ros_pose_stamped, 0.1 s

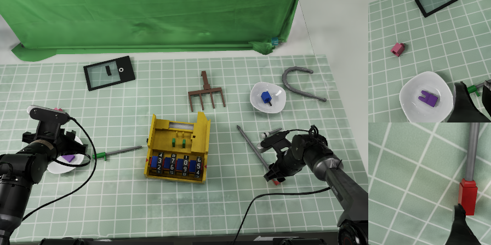R 218 -292 58, -2 0 -100, 49 -87 -1, 37. L 279 303 215, 65 4 -76, -16 -97 -18, 23. Camera -1 -1 860, 44 0 -90, 0 -100 0
right_pose: {position: {x: 0.2183, y: -0.2917, z: 0.0582}, orientation: {x: -0.968, y: -0.252, z: 0.009, w: 0.001}}
right_gripper: {position: 0.0370}
left_pose: {position: {x: 0.2788, y: 0.3029, z: 0.2153}, orientation: {x: -0.931, y: 0.106, z: -0.344, w: 0.060}}
left_gripper: {position: 0.0229}

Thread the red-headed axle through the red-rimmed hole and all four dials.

right_pose: {position: {x: 0.2184, y: -0.2915, z: 0.0583}, orientation: {x: -0.968, y: -0.252, z: 0.009, w: 0.001}}
right_gripper: {position: 0.0365}
left_pose: {position: {x: 0.2761, y: 0.3134, z: 0.2095}, orientation: {x: -0.935, y: 0.035, z: -0.349, w: 0.042}}
left_gripper: {position: 0.0226}
